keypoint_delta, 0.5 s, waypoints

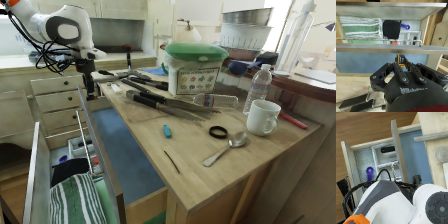R -340 309 696, -1 100 -2, -53 1 85, 27. Camera 312, 2 48 88, 100 -4 0

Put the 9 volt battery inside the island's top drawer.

R516604506490500527518499482
